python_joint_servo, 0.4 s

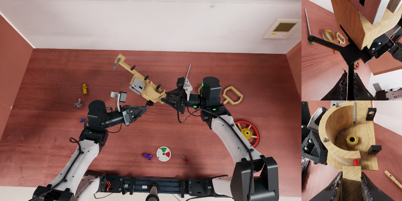R joints 10 88 55 5 -66 -12, 341 -25 252, 18 96 -20, 94 -22 -26, 20. L joints -8 68 31 19 56 -40, 290 64 239, 40 -90 -16, -47 -36 81, 7. Camera 47 17 934, 38 2 -93, 4 -100 -1
right.servo_j([0.182, 1.544, 0.954, 0.085, -1.144, -0.205])
right.gripper.move(0.020)
left.servo_j([-0.140, 1.194, 0.540, 0.327, 0.983, -0.691])
left.gripper.move(0.007)

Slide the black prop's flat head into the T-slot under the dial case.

right.servo_j([0.184, 1.538, 0.949, 0.099, -1.132, -0.193])
right.gripper.move(0.000)
left.servo_j([-0.138, 1.199, 0.535, 0.338, 0.974, -0.702])
left.gripper.move(0.024)
